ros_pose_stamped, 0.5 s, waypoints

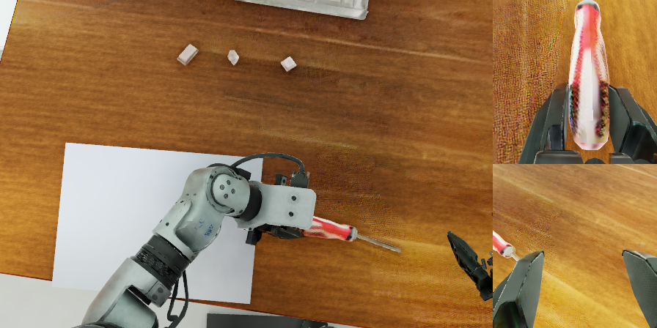R 241 -264 134, 72 38 -58, 42 -91 -7, 57. L 255 -60 15, -13 -71 -70, -99 16 2, 25. Camera 143 9 855, 23 1 -97, 4 -100 0
right_pose: {position: {x: 0.2414, y: -0.2640, z: 0.1336}, orientation: {x: -0.872, y: -0.174, z: -0.440, w: 0.127}}
right_gripper: {position: 0.0574}
left_pose: {position: {x: 0.2554, y: -0.0600, z: 0.0155}, orientation: {x: 0.598, y: -0.700, z: 0.245, w: 0.302}}
left_gripper: {position: 0.0252}

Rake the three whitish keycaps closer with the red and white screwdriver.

right_pose: {position: {x: 0.2414, y: -0.2640, z: 0.1336}, orientation: {x: -0.871, y: -0.174, z: -0.441, w: 0.127}}
right_gripper: {position: 0.0583}
left_pose: {position: {x: 0.2533, y: -0.0597, z: 0.0133}, orientation: {x: 0.600, y: -0.701, z: 0.240, w: 0.303}}
left_gripper: {position: 0.0000}
